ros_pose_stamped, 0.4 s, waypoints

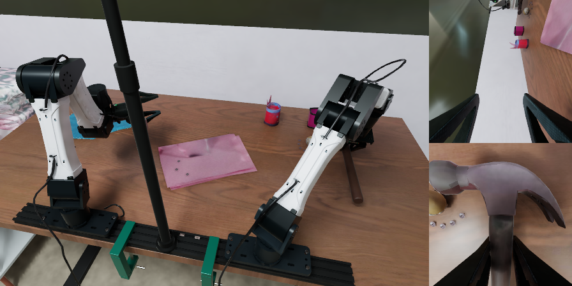R 448 -503 48, 26 6 -96, 0 -100 -6, 28. L 387 163 176, 56 -83 0, -1 0 -100, 60. Camera -356 -195 655, 76 16 -63, 20 -98 0
right_pose: {position: {x: 0.4482, y: -0.5028, z: 0.0480}, orientation: {x: -0.991, y: 0.006, z: -0.133, w: 0.032}}
right_gripper: {position: 0.0279}
left_pose: {position: {x: 0.3875, y: 0.1635, z: 0.1764}, orientation: {x: -0.212, y: 0.676, z: -0.676, w: 0.202}}
left_gripper: {position: 0.0599}

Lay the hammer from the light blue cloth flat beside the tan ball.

right_pose: {position: {x: 0.4423, y: -0.4981, z: 0.0245}, orientation: {x: -0.992, y: -0.003, z: -0.118, w: 0.042}}
right_gripper: {position: 0.0000}
left_pose: {position: {x: 0.3875, y: 0.1635, z: 0.1763}, orientation: {x: -0.213, y: 0.676, z: -0.676, w: 0.202}}
left_gripper: {position: 0.0600}
